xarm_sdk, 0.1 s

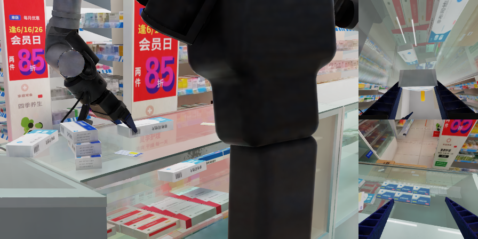R 345 -411 210, 77 32 -55, 39 -92 1, 103. L 318 183 20, 12 -62 -77, 98 18 0, 61. Camera -759 676 297, 83 -51 -21, -53 -85 0
right.set_servo_cartesian([345.4, -410.9, 209.8, 178.7, -56.5, 24.0])
right.set_gripper_position(849)
left.set_servo_cartesian([318.4, 183.0, 20.3, 179.8, 39.4, 100.2])
left.set_gripper_position(499)

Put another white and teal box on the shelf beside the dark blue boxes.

right.set_gripper_position(850)
left.set_servo_cartesian([318.4, 183.0, 20.3, 179.7, 39.3, 100.0])
left.set_gripper_position(449)
